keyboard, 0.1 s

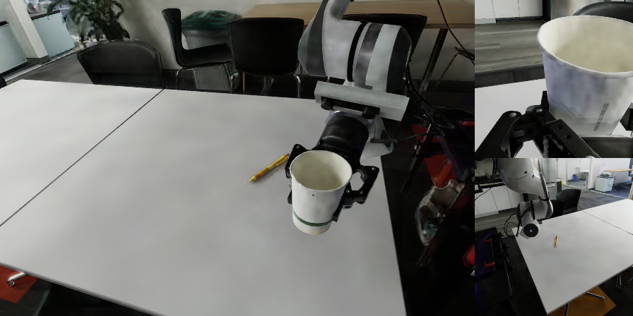R 96 327 289, -51 30 -80, -85 -1 53, 68. Camera 427, -4 61 79, 100 7 0

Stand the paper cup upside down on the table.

> w1 x1
